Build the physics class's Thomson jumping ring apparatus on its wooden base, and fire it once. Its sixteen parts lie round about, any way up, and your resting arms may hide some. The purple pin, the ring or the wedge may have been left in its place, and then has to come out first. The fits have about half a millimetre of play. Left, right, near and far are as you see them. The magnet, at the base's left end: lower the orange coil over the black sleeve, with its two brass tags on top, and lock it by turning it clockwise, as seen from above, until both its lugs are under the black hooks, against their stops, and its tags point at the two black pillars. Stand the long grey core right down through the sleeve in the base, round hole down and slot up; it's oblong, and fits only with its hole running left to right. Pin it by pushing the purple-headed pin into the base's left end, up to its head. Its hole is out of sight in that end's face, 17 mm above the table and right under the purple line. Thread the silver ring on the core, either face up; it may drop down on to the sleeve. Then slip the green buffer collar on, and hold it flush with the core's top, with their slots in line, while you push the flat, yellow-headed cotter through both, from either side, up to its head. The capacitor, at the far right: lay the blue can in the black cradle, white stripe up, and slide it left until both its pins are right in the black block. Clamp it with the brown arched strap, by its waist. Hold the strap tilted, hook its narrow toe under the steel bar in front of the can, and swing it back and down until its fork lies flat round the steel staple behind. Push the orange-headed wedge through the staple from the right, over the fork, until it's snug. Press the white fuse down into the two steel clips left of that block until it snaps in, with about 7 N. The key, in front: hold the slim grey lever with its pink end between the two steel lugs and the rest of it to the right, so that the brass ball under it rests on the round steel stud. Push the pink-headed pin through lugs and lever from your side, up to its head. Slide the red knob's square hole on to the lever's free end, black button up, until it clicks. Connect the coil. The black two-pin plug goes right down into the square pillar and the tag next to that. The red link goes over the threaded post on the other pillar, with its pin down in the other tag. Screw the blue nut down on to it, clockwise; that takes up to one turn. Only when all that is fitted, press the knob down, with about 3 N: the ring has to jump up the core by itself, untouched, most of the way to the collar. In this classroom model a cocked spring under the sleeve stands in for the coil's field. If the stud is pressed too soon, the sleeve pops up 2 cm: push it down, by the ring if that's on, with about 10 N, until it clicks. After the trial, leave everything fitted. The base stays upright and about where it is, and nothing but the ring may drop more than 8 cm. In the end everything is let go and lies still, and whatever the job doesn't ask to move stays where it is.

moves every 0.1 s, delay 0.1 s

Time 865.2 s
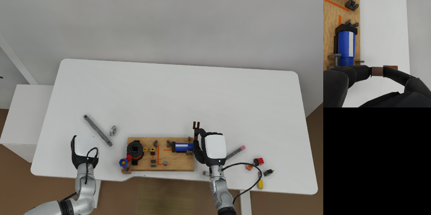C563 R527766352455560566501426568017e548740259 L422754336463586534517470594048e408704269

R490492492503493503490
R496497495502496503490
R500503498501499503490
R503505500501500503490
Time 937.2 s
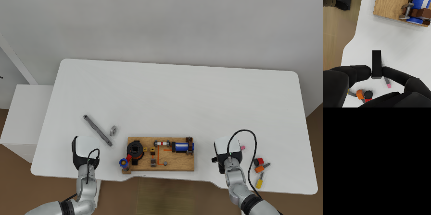C563 R547764333501600507481493598016e565700265 L423756335462586534518471594000e407706269

R454489510500500515491e498517511
R456486511501500515491
R457487511501500515491
R455488510500500515491
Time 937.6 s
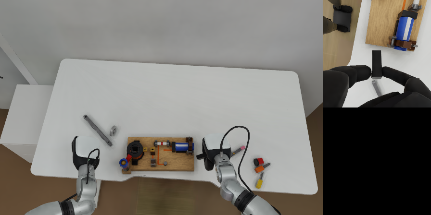C563 R534762335483598505486493599016e564705269 L423756335462586534518471594000e407706269

R456488510501500515491
R456488510501500515491
R455488510501500516491
R457487512502500515491
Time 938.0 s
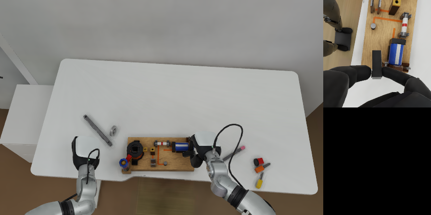C563 R520762337466594502490494599016e562711274 L423756335462586534518471594000e407706269

R458487512502501515491
R456487512502501515491
R458488511502501515491
R459489511502501514491
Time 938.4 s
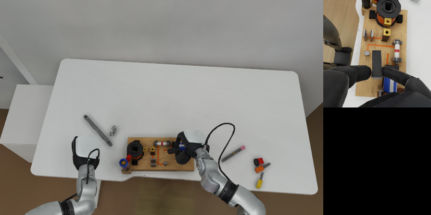C563 R505762340448586502495495600016e556718279 L423756335462586534518471594000e407706269

R462489511503500514491
R465489510503500512491
R470488509503500511491
R478489505503499507491
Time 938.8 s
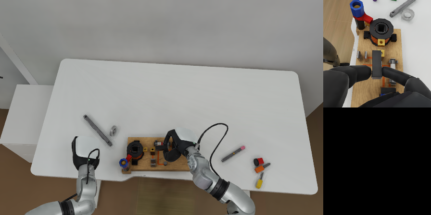C563 R496762343439579502499496600016e552722282 L423756335462586534518471594000e407706269

R481489505504499506491
R480490505504498506491
R478491504503498507491
R481491503503498506491
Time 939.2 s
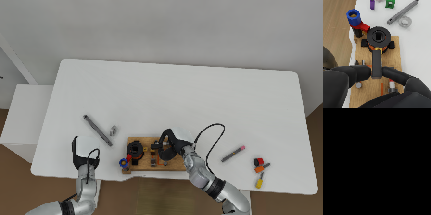C563 R492763344435576503501497600016e549725283 L423756335462586534518471594000e407706269

R481490502504498506491
R481490503504497505491
R481490503504497505491
R482490502504497505491
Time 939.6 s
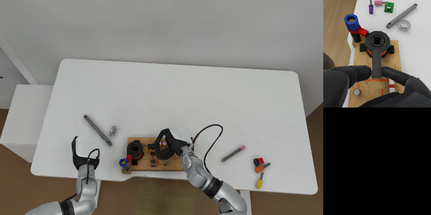C563 R490764345432573503502497600016e548727283 L423756335462586534518471594000e407706269

R484488501504497504491
R486488501504497503491
R488488501504497503491
R487488500504497503491
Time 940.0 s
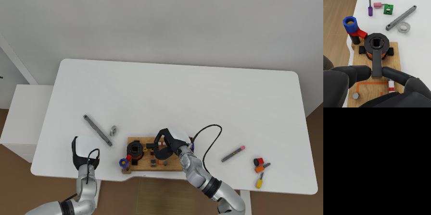C563 R489764345431573503502497600016e547727283 L423756335462586534518471594000e407706269

R487487500504497503491
R488487500504497502491
R491490500504497502491
R494493501503498501491
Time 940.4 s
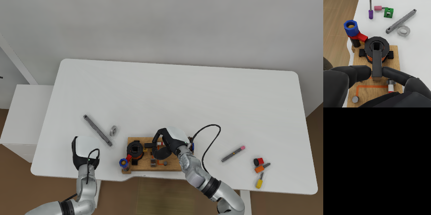C563 R487762345430571503500495600016e547727284 L423756335462586534518471594000e407706269

R497495501
R499498501
hold
hold
